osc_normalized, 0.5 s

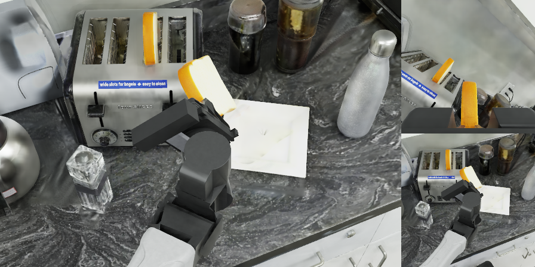R 285 -287 259, 94 -35 3, -30 -77 57, 10. Camera -192 -15 905, 53 -29 -79, -50 -87 -1

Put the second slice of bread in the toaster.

[0.184, 0.125, 0.267, 0.428, -0.288, -0.072, 0.76]
